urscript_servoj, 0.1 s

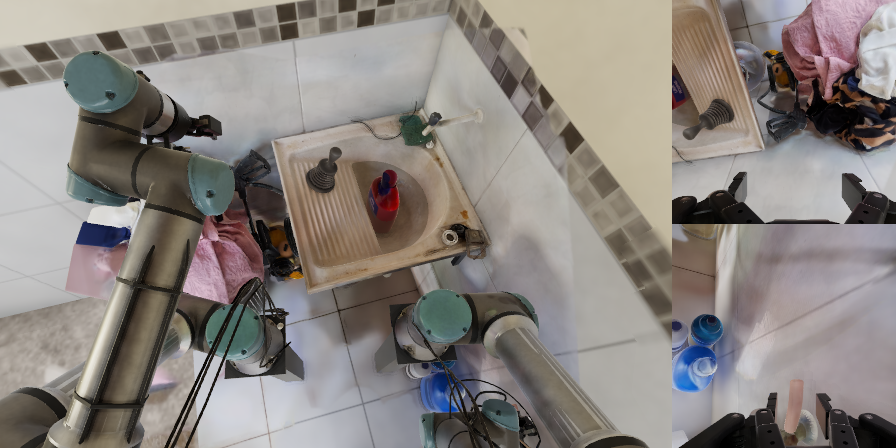R joints -93 -43 145 -165 -59 -21, -233 -490 -174, 35 -54 -77, 6 -80 59, 40. L joints 72 -126 112 -103 -82 -16, 377 287 423, 49 0 -87, 1 100 0, 87. Camera -153 11 991, 46 -2 -89, -7 -100 -1
servoj([-1.6186, -0.7583, 2.5238, -2.8809, -1.0248, -0.3603]) # right
rq_move(138) # right
servoj([1.2499, -2.2068, 1.9505, -1.8056, -1.4232, -0.2737]) # left
rq_move(0) # left

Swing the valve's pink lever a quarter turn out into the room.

servoj([-1.5802, -0.6257, 2.5107, -3.0306, -0.9989, -0.3142]) # right
